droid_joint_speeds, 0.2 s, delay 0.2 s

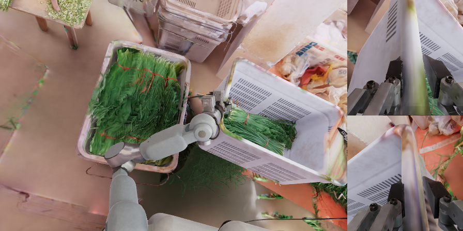R joints -130 -26 65 36 133 -34 -38, 673 -673 559, 85 21 -48, -11 -82 -56, 25. L joints 18 -74 8 -108 -102 20 -69, 622 -57 583, 80 -41 -44, -5 -77 64, 25. Camera 82 265 1411, 41 -12 -91, 24 -94 23

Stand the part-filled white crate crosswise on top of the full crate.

[0.38, 0.02, -0.03, 0.21, -0.03, -0.13, 0.30, 1.00, -0.24, 0.00, -0.15, 0.07, -0.28, 0.14, -0.17, 1.00]
